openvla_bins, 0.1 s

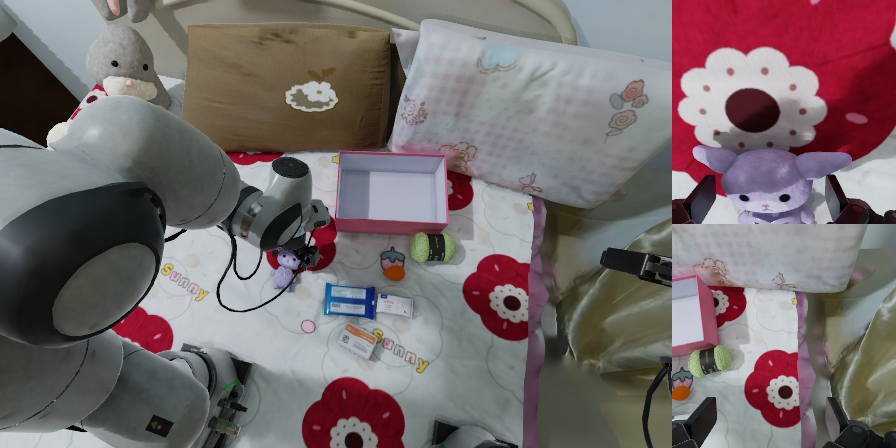R 431 60 471, 13 -3 99, 96 25 -12, 90. L -123 102 886, -11 59 80, 91 38 -16, 89. Camera 867, 0 -40 -92

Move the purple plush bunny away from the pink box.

128 128 128 128 128 128 255 128 128 128 129 128 128 244
